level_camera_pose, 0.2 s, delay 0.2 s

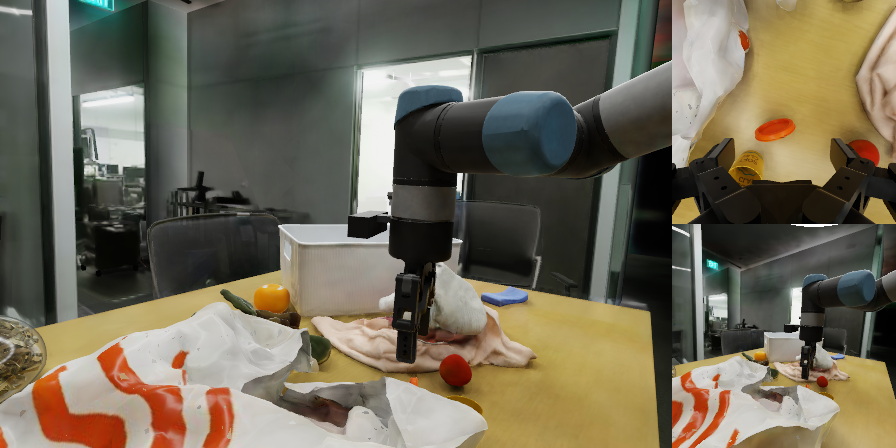R 105 206 511, 0 100 0, 36 0 93, 85. Camera 301, 1 12 99, 100 -4 0
R526551378500600500536500593085

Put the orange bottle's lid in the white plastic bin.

R527556375500600500520500598085
